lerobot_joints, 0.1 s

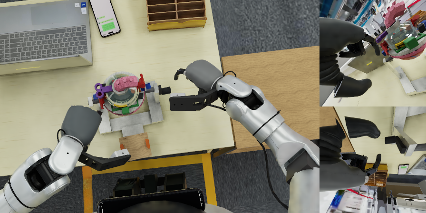R joints -32 -30 47 -81 30 18 1, 414 -136 156, 3 54 -84, 99 9 9, 46, tips 72 84 128, 69 130 145, 46 91 76, 21 106 83, 1 113 79. L joints -20 20 -50 -125 -64 -60 30, 308 123 238, 24 20 -95, -90 42 -14, 62, tips 63 -87 117, 60 -153 127, 32 -104 59, 13 -114 66, -8 -116 61. Camera 140 -43 1233, 20 -2 -98, -12 -99 0
{"right_j1.pos": -31.8, "right_j2.pos": -29.8, "right_j3.pos": 47.2, "right_j4.pos": -80.8, "right_j5.pos": 30.2, "right_j6.pos": 18.0, "right_j7.pos": 1.1, "right_grip.pos": 47, "right_thumb_x.pos": 71.8, "right_thumb_y.pos": 83.6, "right_thumb_z.pos": 127.6, "right_index_x.pos": 69.2, "right_index_y.pos": 129.5, "right_index_z.pos": 145.0, "right_middle_x.pos": 45.7, "right_middle_y.pos": 90.5, "right_middle_z.pos": 75.7, "right_ring_x.pos": 20.7, "right_ring_y.pos": 105.8, "right_ring_z.pos": 83.1, "right_little_x.pos": 1.0, "right_little_y.pos": 113.3, "right_little_z.pos": 78.7, "left_j1.pos": -20.5, "left_j2.pos": 20.3, "left_j3.pos": -49.8, "left_j4.pos": -124.7, "left_j5.pos": -63.7, "left_j6.pos": -59.8, "left_j7.pos": 30.3, "left_grip.pos": 59, "left_thumb_x.pos": 62.7, "left_thumb_y.pos": -86.9, "left_thumb_z.pos": 117.0, "left_index_x.pos": 59.9, "left_index_y.pos": -153.5, "left_index_z.pos": 127.2, "left_middle_x.pos": 31.9, "left_middle_y.pos": -103.7, "left_middle_z.pos": 59.1, "left_ring_x.pos": 12.9, "left_ring_y.pos": -113.7, "left_ring_z.pos": 66.2, "left_little_x.pos": -8.2, "left_little_y.pos": -115.6, "left_little_z.pos": 61.1}

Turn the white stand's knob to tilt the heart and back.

{"done": true}
